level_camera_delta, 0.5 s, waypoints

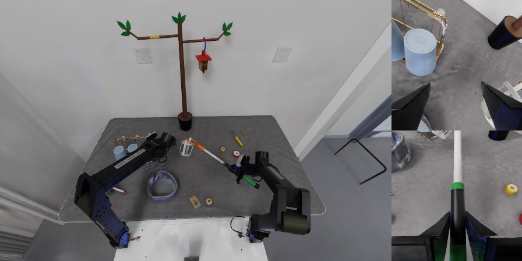R 204 775 432, -67 62 41, 54 3 84, 20. L -179 696 512, -15 75 65, 81 -28 51, 76. Camera 880, 0 73 68, 100 -1 0

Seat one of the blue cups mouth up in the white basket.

R525492536546499473480 L423512505491498535502
